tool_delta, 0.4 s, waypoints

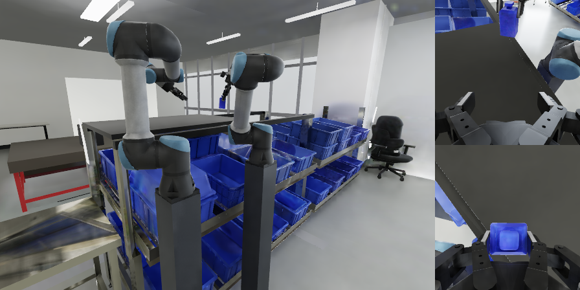R 39 17 1449, -39 92 -4, -7 2 100, 46. L -209 19 1356, 71 63 30, 38 1 -93, 85. Camera 702, 0 23 97, 100 0 0

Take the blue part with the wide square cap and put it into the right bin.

R378531447488496535460 L495499503501500499501
